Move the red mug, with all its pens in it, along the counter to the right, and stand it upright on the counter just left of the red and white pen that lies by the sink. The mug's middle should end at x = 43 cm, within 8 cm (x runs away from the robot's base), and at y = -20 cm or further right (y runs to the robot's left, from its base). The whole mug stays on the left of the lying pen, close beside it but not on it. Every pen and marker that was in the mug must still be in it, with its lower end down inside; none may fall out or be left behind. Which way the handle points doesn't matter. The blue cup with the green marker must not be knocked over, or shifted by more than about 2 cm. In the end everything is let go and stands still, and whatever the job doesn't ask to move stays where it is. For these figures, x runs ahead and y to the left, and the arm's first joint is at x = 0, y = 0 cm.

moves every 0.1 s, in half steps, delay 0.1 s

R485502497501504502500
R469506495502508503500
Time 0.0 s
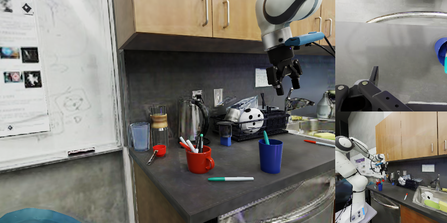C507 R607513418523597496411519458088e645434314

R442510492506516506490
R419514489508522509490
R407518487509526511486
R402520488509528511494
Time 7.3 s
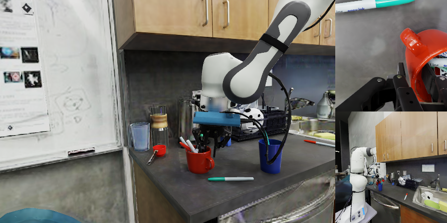C507 R534564415493598516403490522028e619433353

hold
hold
hold
hold
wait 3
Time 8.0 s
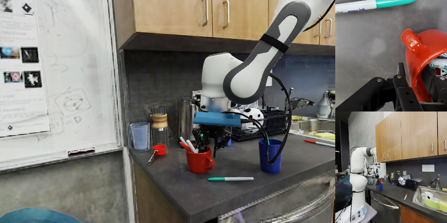C507 R534564415493598516403490522028e619433353

hold
hold
hold
hold
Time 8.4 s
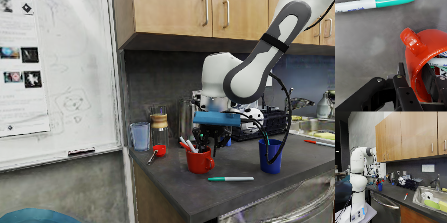C507 R534563415493598516403489522028e619433353

hold
R500502500498500501472
R500500500498500501472
R499500498498500501475
R499500498498500501485
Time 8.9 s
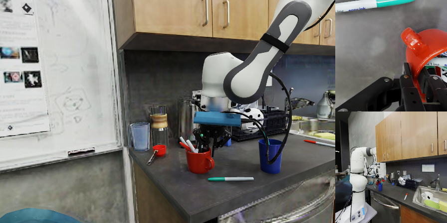C507 R534564415493598516403489522008e619433353

R499500498498500501492
R499500498498500501492
R499500498500500500492
hold
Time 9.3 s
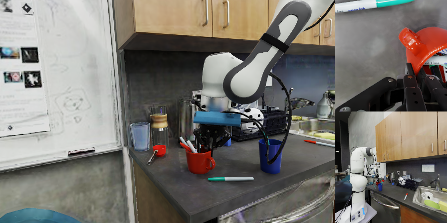C507 R534564415493598516403489523008e619433353

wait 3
R499496498
R500492500
R505482504
R511472510
R521460520
R531452533
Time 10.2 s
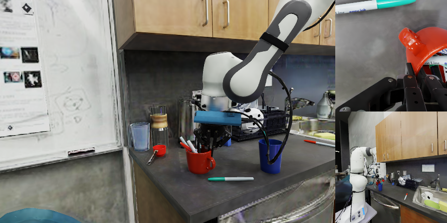C507 R534562415492599515403489522008e620433351

R534454534
R532462530
R528470523
R522478517
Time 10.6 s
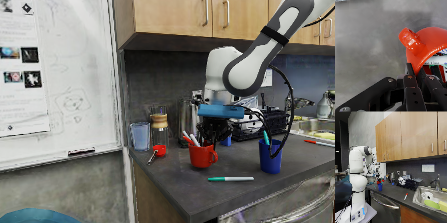C507 R538558418492598516403488522008e621432348

R517482513
R512484512
R509486511
R509486511
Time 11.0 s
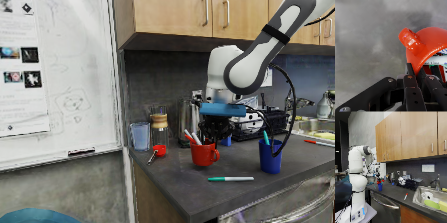C507 R539558418492598516403488522008e622432347

R509486511
R506486510
R502488508
R499492505
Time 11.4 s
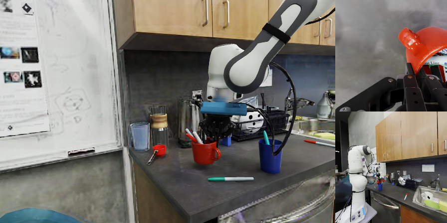C507 R540556420493598516403489523008e622431346

R495496503
R494500501
R496502500
R495504499
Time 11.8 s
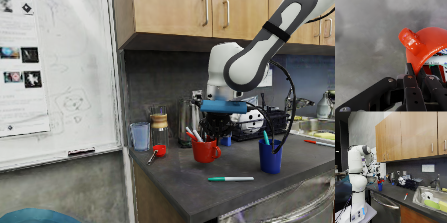C507 R540555420493598517403489523008e622431346

R496504498
R497504499
R497504499
R498504501
R498504501
R498504501
R497502502
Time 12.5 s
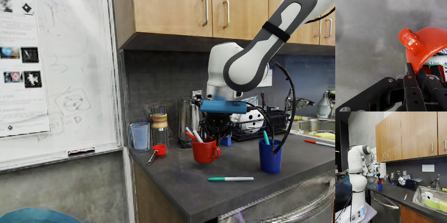C507 R540556420493598516403490523008e622431346

hold
hold
hold
hold
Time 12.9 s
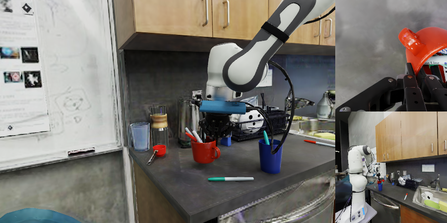C507 R540556420493598516403489523008e622431347

hold
R510496506
R519490512
R535484524
R550476533
R568468541
R581464543
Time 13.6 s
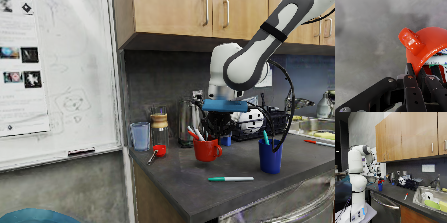C507 R545554426492599515403489522008e623431346

R590464542
R594466538
R598472533
R599474530
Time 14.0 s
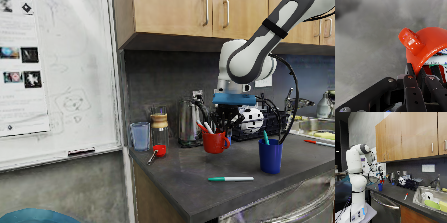C507 R555551433492599515403489522008e626431344

R600478527
R600480527
R599482526
R599484526
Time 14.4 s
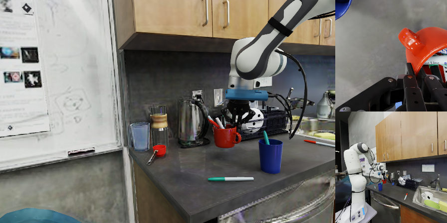C507 R569548440493599516403489522008e629430341

R599486523
R599488523
R598490521
R597490519
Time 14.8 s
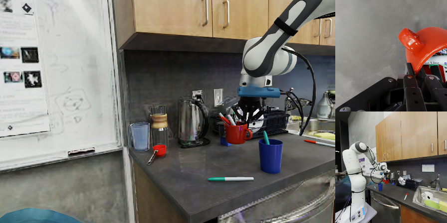C507 R581547445493598516403490522008e631430340

R596492518
R595492516
R597494515
R596496513
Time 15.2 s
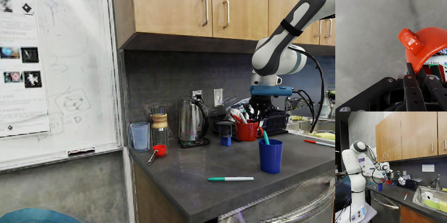C507 R597547451493598516403490522008e633430340

R596496513
R593498513
R592500511
R590502512
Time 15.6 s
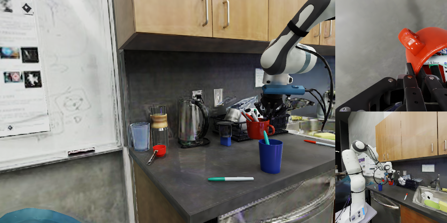C507 R611547455494598516403490522008e635430341

R590506512
R591508514
R590512515
R589514517
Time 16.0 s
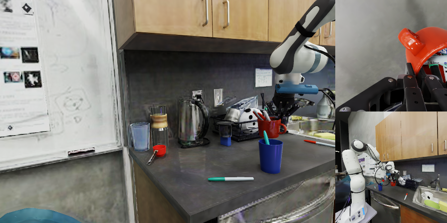C507 R625548457494598516403490523008e636430342

R588516520
R588516523
R589518522
R590520524
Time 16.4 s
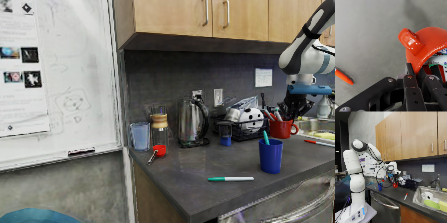C507 R638549459493599515403490522008e638430345

R589524522
R589528522
R586534517
R578536514
